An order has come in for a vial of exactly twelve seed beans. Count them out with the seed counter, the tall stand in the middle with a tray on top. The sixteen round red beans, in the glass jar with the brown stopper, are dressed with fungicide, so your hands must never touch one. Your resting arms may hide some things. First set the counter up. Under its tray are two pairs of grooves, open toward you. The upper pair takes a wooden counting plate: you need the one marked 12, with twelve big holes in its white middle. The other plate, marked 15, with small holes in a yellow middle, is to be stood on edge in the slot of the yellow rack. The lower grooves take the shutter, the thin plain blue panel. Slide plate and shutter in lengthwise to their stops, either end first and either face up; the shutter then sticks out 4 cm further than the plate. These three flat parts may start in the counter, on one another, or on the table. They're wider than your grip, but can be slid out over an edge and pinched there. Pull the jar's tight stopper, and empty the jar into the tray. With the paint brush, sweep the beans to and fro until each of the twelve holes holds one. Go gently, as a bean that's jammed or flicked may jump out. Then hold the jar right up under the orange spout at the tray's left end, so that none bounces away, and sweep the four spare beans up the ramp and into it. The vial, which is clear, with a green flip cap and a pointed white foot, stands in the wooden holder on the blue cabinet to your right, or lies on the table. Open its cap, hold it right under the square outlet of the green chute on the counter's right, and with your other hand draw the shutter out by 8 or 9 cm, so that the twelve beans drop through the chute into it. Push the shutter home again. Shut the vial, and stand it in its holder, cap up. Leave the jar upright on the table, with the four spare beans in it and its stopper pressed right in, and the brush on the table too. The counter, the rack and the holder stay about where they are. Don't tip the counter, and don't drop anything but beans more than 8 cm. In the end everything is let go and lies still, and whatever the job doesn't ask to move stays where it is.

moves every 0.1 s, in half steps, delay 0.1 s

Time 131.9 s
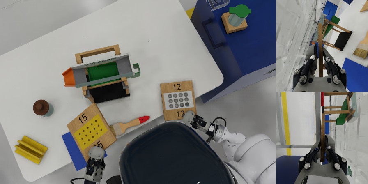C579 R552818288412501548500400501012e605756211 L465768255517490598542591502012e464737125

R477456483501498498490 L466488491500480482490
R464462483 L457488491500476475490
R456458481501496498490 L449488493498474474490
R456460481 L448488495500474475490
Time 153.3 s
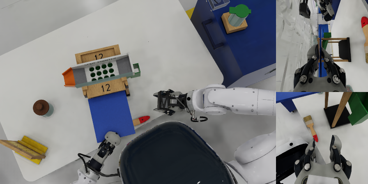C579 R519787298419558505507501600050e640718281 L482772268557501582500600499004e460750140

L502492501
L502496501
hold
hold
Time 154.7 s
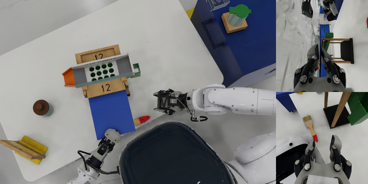C579 R519787298419558505507500600050e640718281 L482770270557499582501600500004e459751142

L498500508495500504496
L497500510
L496502512
L495504513e484500512
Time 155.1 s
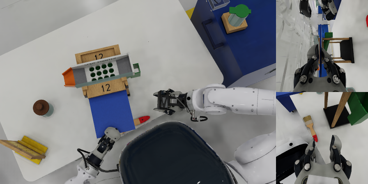C579 R519787298419558505507500600050e640718281 L482769272557502582499600498004e456751144

L494504515501500498496e484502514
L494504511
L497502505
hold
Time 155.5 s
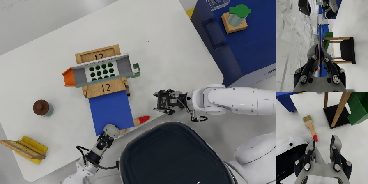C579 R519787298419558505507500600050e640718281 L482770274557501582500600499004e455752146

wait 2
L494502520
L490502540
L487500550
L487500550
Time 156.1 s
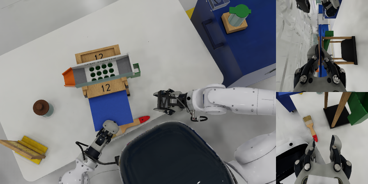C579 R519787298419558505507500600050e640718281 L480770281557501582500600499004e454754151

L487500550
L487500550501498498496
L489500546
L490502540e482504538
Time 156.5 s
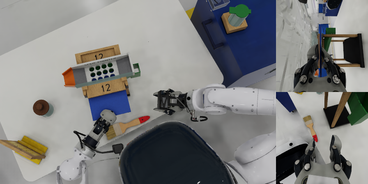C579 R519787298419558505507500600050e640718281 L478770290556500583501600499004e453757160

L491502534e479500532
L490502527
L492500523
L492500519
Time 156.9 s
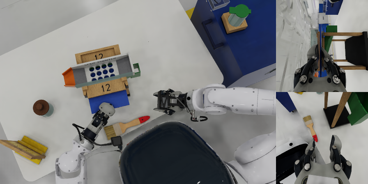C579 R519787298419558505507500600050e640718281 L477770296557500582501600499004e451758165

L494500515
L496500512
L495500513
L494500515
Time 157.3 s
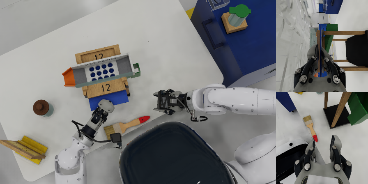C579 R519787298419558505507500600050e640718281 L476770298557500582501600499004e451758168

L495500513
L496500507
hold
hold
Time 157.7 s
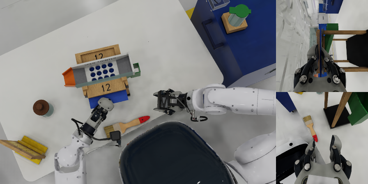C579 R519787298419558505507500600050e640718281 L476770299557500582500600499004e451758170

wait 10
L496500503500498500540
L496500503500498500540
L497502501500500500540
L500502500500500500540
L500502500500500500540
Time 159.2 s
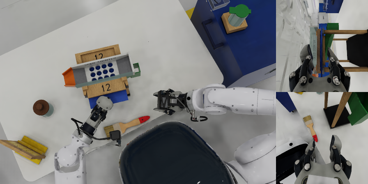C579 R519787298419558505507500600050e640718281 L475770300556500583501600500058e451759170

L500502500500500500540
L501502498500500500525
L501502498500500500511
hold
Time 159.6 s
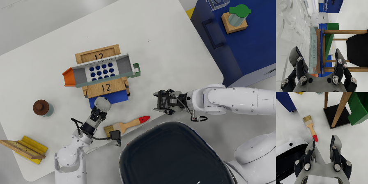C579 R519787298419558505507500600050e640718281 L475770300556500583501600500099e451758169

hold
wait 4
L486500475
L475500450
L461504445498496492500
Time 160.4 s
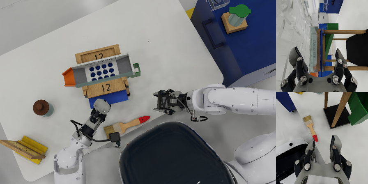C579 R519787298419558505507500600050e640718281 L473770295556500583501600500099e451758166

L457504452498492483500
L456508472497486476500
L457510491497484471500
L461514502496482469500
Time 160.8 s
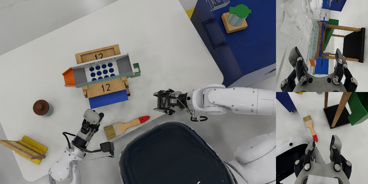C579 R519787298419558505507500600050e640718281 L465770289549492587518598499099e452757159

L461516504495482468500
L460520503495482468500
L455524503495480468500
L454530501495480468500
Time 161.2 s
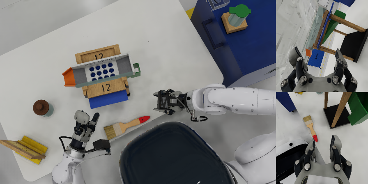C579 R519787298419558505507500600050e640718281 L456774290534485593540592500099e458759159

L455534499494480469500
L454538498492480468500
L454536498492478468500
L454536498494478469500
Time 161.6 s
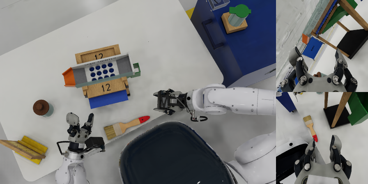C579 R519787298419558505507500600050e640718281 L447780290516484597560580504099e463761160

L454536498494480469500
L454538498492480468500
L454536498492480468500
L456534497494480469500
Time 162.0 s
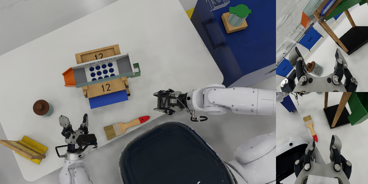C579 R519787298419558505507500600050e640718281 L438787289498487599575565510099e469762161

L454534498494478469500
L454536498494478469500
L454534496494480469500
L454534496494480469500
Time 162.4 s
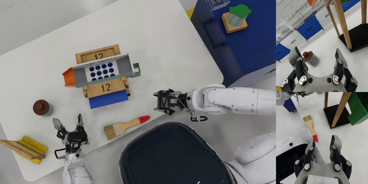C579 R519787298419558505507500600050e640718281 L429795289481494598586548519099e473764164

L454532498494480469500
L454532501494480469500
L453532500494480469500
L454532498496480469500
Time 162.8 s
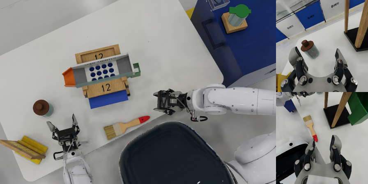C579 R519787298419558505507500600050e640718281 L419802288467505594591529530099e477765167

L454530498495478470500
L457528500494480472500
L465522502497484476500e498502517
L470518500497488480500e495502513
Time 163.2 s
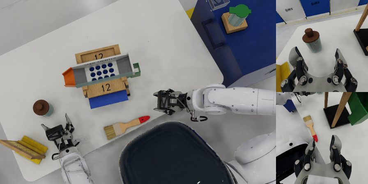C579 R519787298419558505507500600050e640718281 L411808288456516588590511543099e479765171

L486510501498494492500
L486506501499494493500
L485510499498494490500
L484508500498494490500
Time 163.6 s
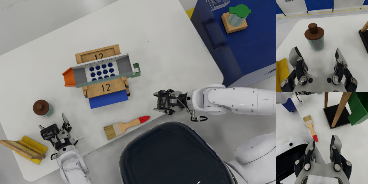C579 R519787298419558505507500600050e640718281 L408811287453521586588506547099e479765173

L486506501498494490500
L487506502500494491500
L487506500499494493500
L488508501499496493500
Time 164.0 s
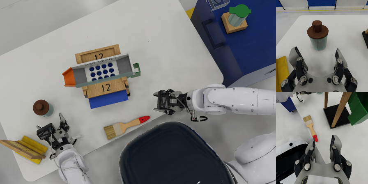C579 R519787298419558505507500600050e640718281 L406813287451525584587501550099e479766175

L491504500
L496500500
hold
hold
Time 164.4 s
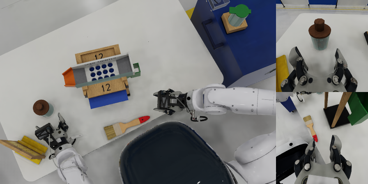C579 R519787298419558505507500600050e640718281 L405813287451526583586500551099e478766177

L487506520
L478510538
L481504531
L483504527
L483508527
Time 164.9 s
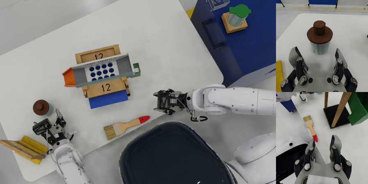C579 R519787298419558505507500600050e640718281 L401815293451526583586499551099e475765182

L484506530
L488502523
L491502518
L490502515
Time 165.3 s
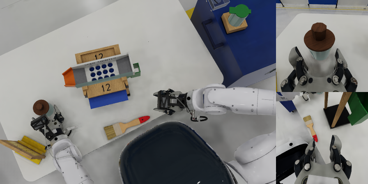C579 R519787298419558505507500600050e640718281 L398816297451526583586499551099e472765187

L491502513
L492502514
L492502514
L492502514
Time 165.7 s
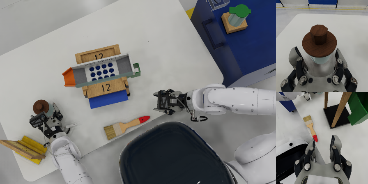C579 R519787298419558505507500600050e640718281 L397817300451526583586499551099e470764190

L495500509
hold
hold
hold
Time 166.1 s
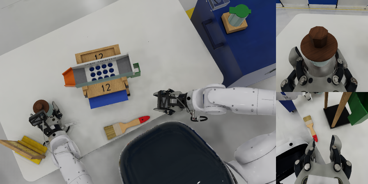C579 R519787298419558505507500600050e640718281 L396817301451526583586499551099e469764191

L500498500500500500460
L500500500500500500460
L500500500500500500460
L500500500500500500460
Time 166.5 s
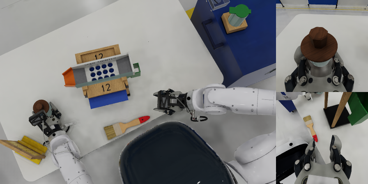C579 R519787298419558505507500600050e640718281 L396817301451526583586499551075e469764191

L500500500500500500460
L500500500500500500460
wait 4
L509472496500504500490
L519444494500508500490
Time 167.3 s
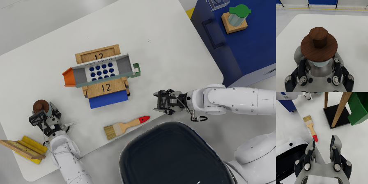C579 R519787298419558505507500600050e640718281 L397816300452527583587499550075e470764190

L516436495502508501490
L534460491502516501490
L554482484502526501490
R483496489 L565492476502528501490
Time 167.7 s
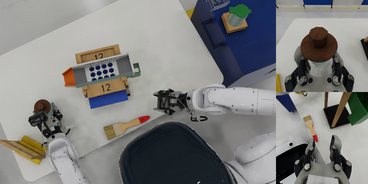C579 R519787298419558505507500600050e640719281 L405808299463526589592499539075e472765181

R468492479500496500500 L564492478502528501490
R459486471500494500500 L566490479502530501490
R460488474500494500500 L564488478500530500490
R460486474 L564488478500528500490
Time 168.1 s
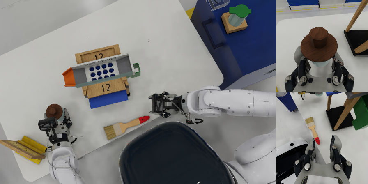C579 R512786294419559503504500600050e637725281 L418807294482526595598499519075e471765172

R460488474501496503500 L565490480502530501490
R460486474501494503500 L566490479502530501490
R460488474500494500500 L563490479502528501490
R460486474 L565490480502530501490
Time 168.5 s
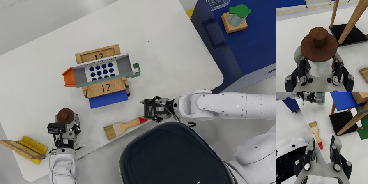C579 R504784289419559500501500600050e633731281 L431806289502526597600499498075e469763165

R460486474499496502500 L566490479500530500490
R460488474499494502500 L564490478500530500490
R460488474500494500500 L568488479502530501490
R460488474500494500500 L566490479502530501490
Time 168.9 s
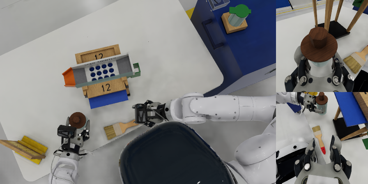C579 R497782284419559498497500600050e626738281 L445805285523527594597499477075e465761160

R461488475501494503500 L566490479503530499490e461484479
R460490477 L565490480500528500490e456480481
R461492475500496500500 L568490479500530500490
R463490476 L564488482502530501490
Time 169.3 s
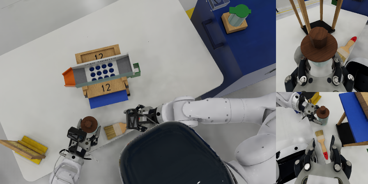C579 R489780279419558495494500600050e620743282 L458804280542526587590499457075e459758157

R469490481500496500500 L550490486502524501490
R476492485 L540490489503518499490e459482496
R486496492e486514492 L523490494503510499490e459480496
R490498493500498500500e489514492 L520496492499510502490
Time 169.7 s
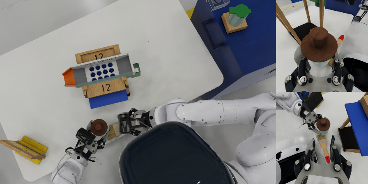C579 R484778276419558493492500600050e614747282 L466804277552526581584499446075e454756156

R489498492 L523492494500510500490
R488498493 L522490496503510499490
R489498494 L519492499503508499490e469486504
R491500495500498500500 L514494499501506498490e464482504
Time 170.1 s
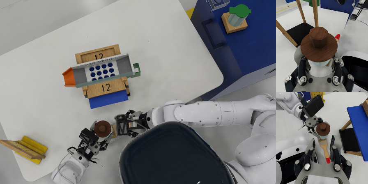C579 R482778274419558493491500600050e612749281 L470803276557526578581499441075e450754156

R491500495 L514496494500508500490
R493498496 L516494495502508501490
R494498494 L514494499502506501490
R496500498 L509492500
